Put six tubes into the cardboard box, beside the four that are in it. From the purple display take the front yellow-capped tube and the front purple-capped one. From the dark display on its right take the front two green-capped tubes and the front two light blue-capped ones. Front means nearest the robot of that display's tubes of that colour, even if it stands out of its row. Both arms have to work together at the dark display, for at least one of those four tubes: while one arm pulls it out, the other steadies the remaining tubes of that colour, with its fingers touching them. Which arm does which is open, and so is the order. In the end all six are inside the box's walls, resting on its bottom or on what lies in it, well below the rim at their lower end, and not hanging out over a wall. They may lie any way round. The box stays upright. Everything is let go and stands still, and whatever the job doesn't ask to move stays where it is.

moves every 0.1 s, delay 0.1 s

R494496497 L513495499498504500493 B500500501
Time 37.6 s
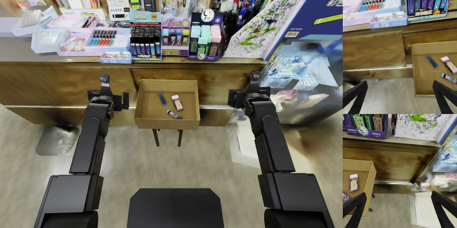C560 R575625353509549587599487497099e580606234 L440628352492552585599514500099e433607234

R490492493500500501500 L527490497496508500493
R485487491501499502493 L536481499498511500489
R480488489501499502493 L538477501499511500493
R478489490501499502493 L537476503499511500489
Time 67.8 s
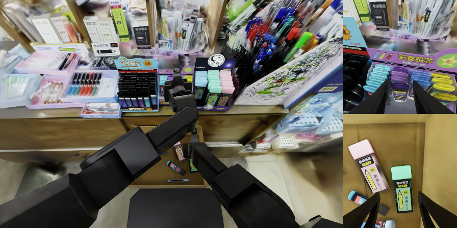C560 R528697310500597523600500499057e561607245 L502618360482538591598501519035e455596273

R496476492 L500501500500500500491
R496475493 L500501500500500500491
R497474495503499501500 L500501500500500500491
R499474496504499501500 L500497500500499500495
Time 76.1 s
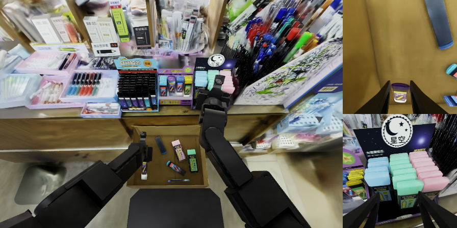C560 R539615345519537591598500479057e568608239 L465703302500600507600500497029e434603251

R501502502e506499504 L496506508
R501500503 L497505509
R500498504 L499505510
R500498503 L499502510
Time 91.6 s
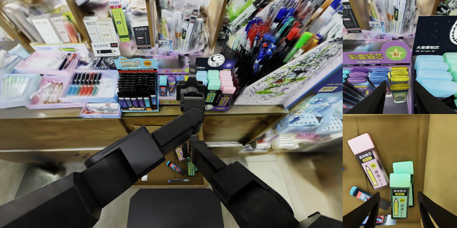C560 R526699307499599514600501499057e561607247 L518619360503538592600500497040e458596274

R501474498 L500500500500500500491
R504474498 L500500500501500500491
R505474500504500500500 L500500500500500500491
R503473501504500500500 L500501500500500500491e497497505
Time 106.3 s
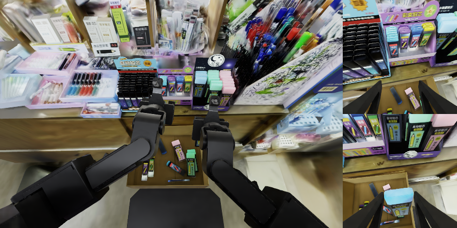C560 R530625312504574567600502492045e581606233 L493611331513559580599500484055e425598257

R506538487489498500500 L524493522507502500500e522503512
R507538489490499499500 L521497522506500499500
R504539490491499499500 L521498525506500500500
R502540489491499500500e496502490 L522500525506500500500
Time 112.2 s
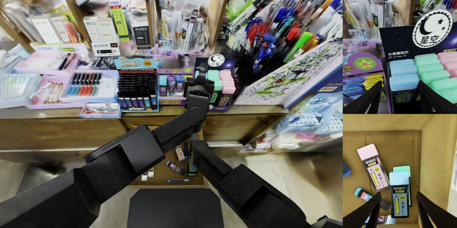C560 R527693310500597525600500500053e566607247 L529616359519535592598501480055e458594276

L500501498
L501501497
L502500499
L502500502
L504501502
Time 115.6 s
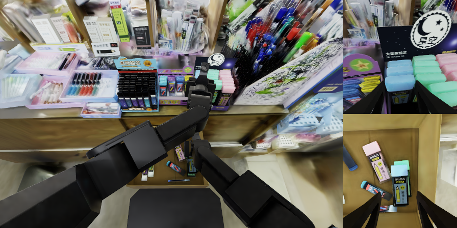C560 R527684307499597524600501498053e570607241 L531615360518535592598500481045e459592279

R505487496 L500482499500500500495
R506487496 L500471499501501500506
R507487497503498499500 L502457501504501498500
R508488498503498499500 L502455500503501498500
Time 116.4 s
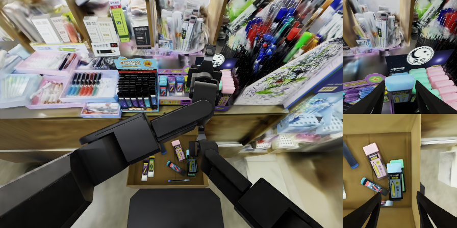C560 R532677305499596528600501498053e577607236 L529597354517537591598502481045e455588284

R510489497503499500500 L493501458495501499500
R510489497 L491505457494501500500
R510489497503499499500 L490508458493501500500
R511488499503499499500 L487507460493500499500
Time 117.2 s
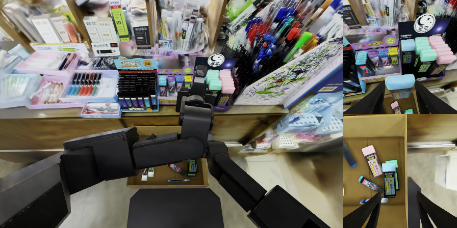C560 R538670304499595532600501500053e584605232 L518601329512552585599503485045e445591279

R512488500503500499500 L478525470489497498500
R511488499503499500500 L477523477491498498500
R513488499503499499500 L477525481491498499500
R514488498503500499500 L477528481490498499500e480511472
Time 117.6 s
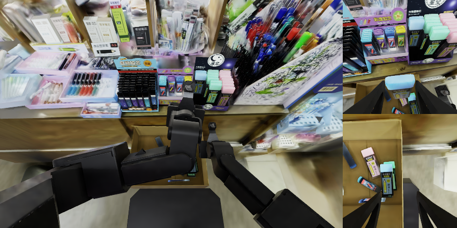C560 R541667303499594535600501500053e587604230 L509611320509562578599502487045e438596270

R512488499503500500500 L478529482490498499500e481511470
R512488499503500500500 L477530481490497498500
R513488499503500499500 L477528483491498499500
R512488499503499499500 L476527484491498500500
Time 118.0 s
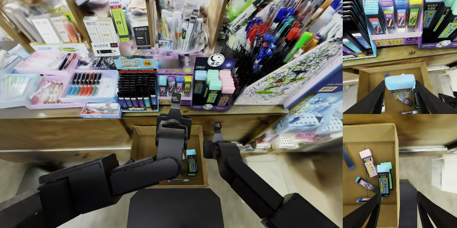C560 R545663303499593537600501500053e591603227 L501622315506572569599501490045e432598262

R511488498 L477528483491498500500
R512488498503500499500 L478529483490498499500
R512487499503500500500 L479532483489497500500
R511488498503500500500 L479532486490497501500
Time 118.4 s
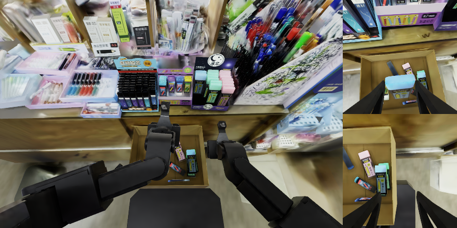C560 R548660302499592539600501500053e594601226 L493633311505580560600500492045e426599257

R513487499503500499500 L481536487489497501500
R511488498503499500500 L479538487489496501500e492505479
R511488499503499500500 L481540487488496501500e496505481
R512488498 L483541487487496501500
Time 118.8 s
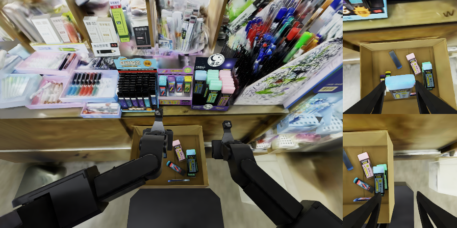C560 R552657302499591542600501500053e597600223 L488646308504588548600499494045e423599252

R511487499503500499500 L486540490487497502500
R511487499503500500500 L488540492487497501500
R510489497503499500500 L492537493488497501500
R510490498 L496530495491496501500
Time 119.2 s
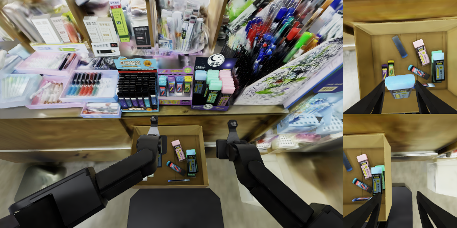C560 R555653302499590544600501500053e600598222 L482661306500595532600502497045e423600251

R508491498 L502524494492497499500
R504493500 L502514495495498499500
R504493500e502499494 L500512498497498500500
R504494499502500500500e502499493 L503511498496499499500
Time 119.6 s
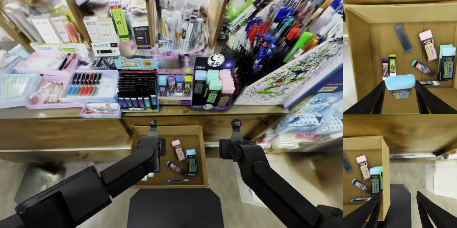C560 R557652302498590544600501501053e602597220 L481668304498597525600502498045e426601251

R504494498 L504511498496498498500
R501494498 L503507501498498499500e507503498
R502494499 L503506501498499499500
R504494500 L504507499497499499500
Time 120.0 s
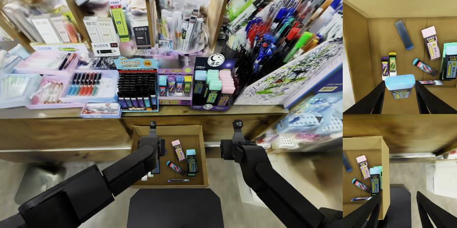C560 R557651301498589546600502500053e602597219 L481672304499598520600502499045e427601251

R505494500 L503508498497498499500
R505494499 L504507500497498499500
R504495499 L505503501
R503496499 L506500501
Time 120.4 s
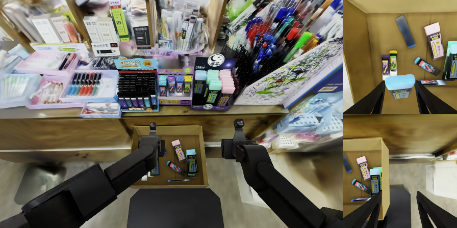C560 R558650301499589546600502500053e603597219 L480675304497599517600503500045e428601251

R503497499 L506499500
R503497499 L506499500
R502498499 L506499500
R501499499 L506499500
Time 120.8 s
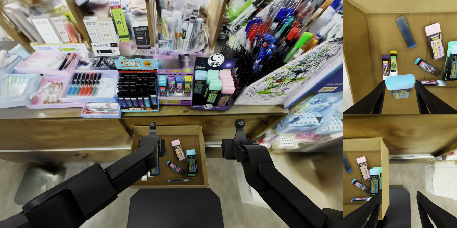C560 R558649301499589546600501500053e603596219 L480675303498599516600502500045e428601251

L505499501
L503499500
hold
hold
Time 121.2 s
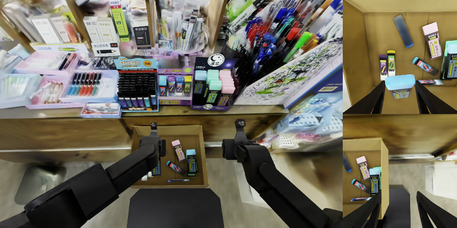C560 R558649301499589546600501500053e604596219 L481675303499599516600501500045e430602252

hold
L501513502499500499500
L501527503497500499500
L497536501495499502500
L495538500495499503500
L495538500494499502500
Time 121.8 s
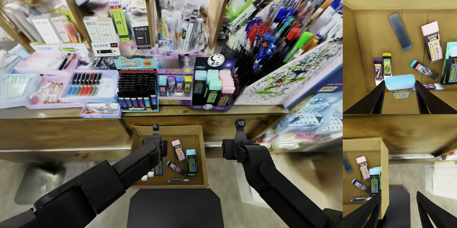C560 R558649301499589546600501500053e604596219 L483686305501599513600499499045e435602254

L494538500494499502500
L492536501495499503500
L492536498495499503500
L492530496497499503500
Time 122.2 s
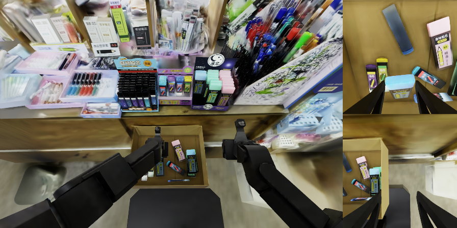C560 R558649301499589546600501500053e604596219 L484699307502600509600498499045e443602259

L491524494497498503500
L491514494497499502514
L491509492498499503508
L494504495
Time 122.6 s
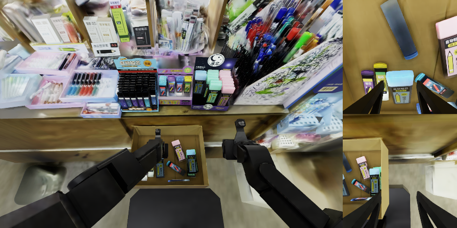C560 R558649301499589546600501500053e604596219 L483704307500600507600500500054e448601262

L497503495
L497483494
L497462493
L502449500503503498500
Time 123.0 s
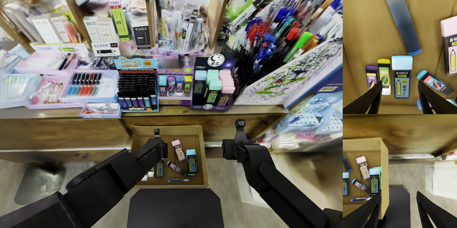C560 R558649301499589546600501500053e604596219 L482696307498600505600502503054e444601261

L501449496502503498500
L505449495503503498500e473500484
L505448495503503498500e476499487
L505471491501501497500
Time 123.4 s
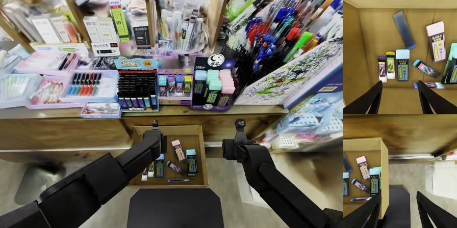C560 R558649301499589546600501500053e604596219 L483676306499600505600501502054e434601257

L499490497502502499500
L495502494
L494504494
L493504494
L493503494
L494503494
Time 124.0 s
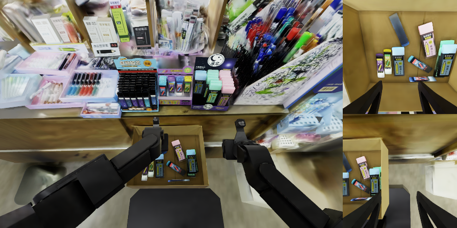C560 R558649301499589546600501500053e604596219 L483673307500600507600500501054e432601255

L498503495
L501501497
hold
hold
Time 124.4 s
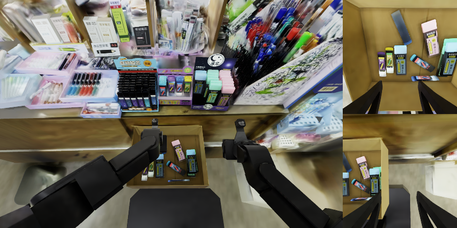C560 R558649301499589546600501500053e604596219 L483674305500600506600500501054e431601255

hold
hold
hold
hold
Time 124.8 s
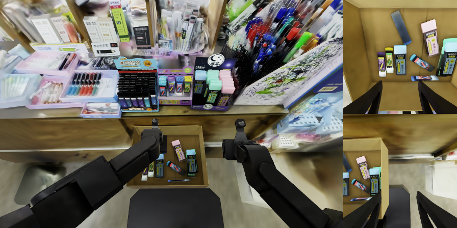C560 R558649301499589546600501500053e604596219 L483674305500600506600500501054e431601255

hold
hold
hold
hold
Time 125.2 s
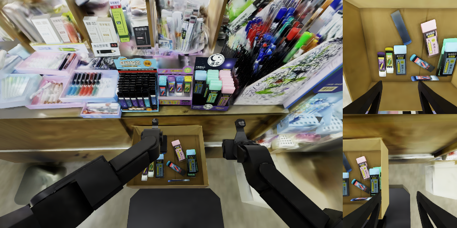C560 R558649301499589546600501500053e604596219 L483674305500600506600500501054e431601255

hold
hold
hold
hold
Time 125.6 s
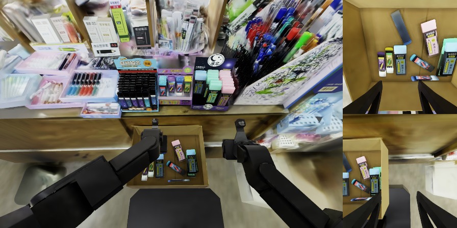C560 R558649301499589546600501500053e604596219 L483674305500600506600500501054e431601255

done
